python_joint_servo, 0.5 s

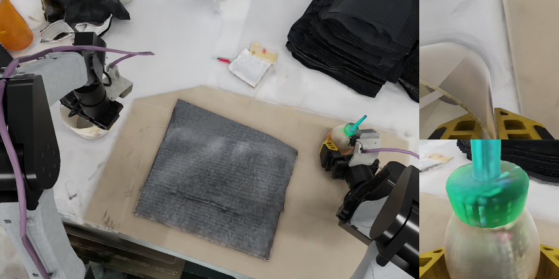R joints -21 144 56 62 -39 -16, 493 -247 32, 88 34 -33, 36 -93 -1, 62. L joints 19 123 80 -44 -6 31, 369 319 66, 1 12 -99, -20 -97 -12, 6. Camera 101 -26 777, 38 11 -92, 28 -96 0
right.servo_j([-0.358, 2.510, 0.986, 1.082, -0.681, -0.276])
right.gripper.move(0.062)
left.servo_j([0.329, 2.148, 1.402, -0.777, -0.110, 0.533])
left.gripper.move(0.006)

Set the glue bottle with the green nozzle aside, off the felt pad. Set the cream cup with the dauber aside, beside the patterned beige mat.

right.servo_j([-0.360, 2.506, 0.985, 1.066, -0.678, -0.280])
right.gripper.move(0.094)
left.servo_j([0.329, 2.148, 1.402, -0.775, -0.110, 0.533])
left.gripper.move(0.040)
